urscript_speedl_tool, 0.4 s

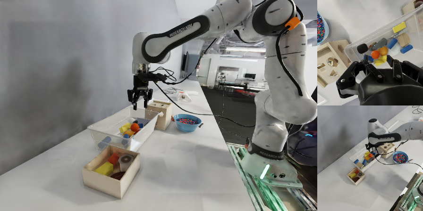R -79 205 629, 1 100 -3, -73 -1 -69, 63. Camera 366, 2 28 96, 100 -8 0

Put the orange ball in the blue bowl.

speedl(in_tool([-0.023, 0.014, 0.031, 0.00, -0.01, 0.05]), a=5)
rq_move(74)
